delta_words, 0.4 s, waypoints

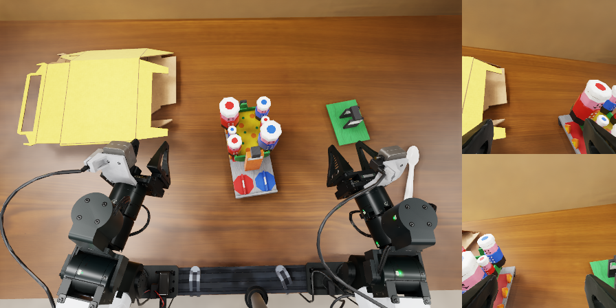R 237 585 200, -25 16 95, 95 24 21, 65. L -158 564 197, 24 20 95, 95 -25 -18, 64. Camera 791, 0 95 31, 100 0 0

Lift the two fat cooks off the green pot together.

R left 32 up 24 away 7 tipnear 1 ccw 13 tipright 8 close 1 L right 40 up 21 away 26 tipnear 4 cw 8 tipleft 8 close 1
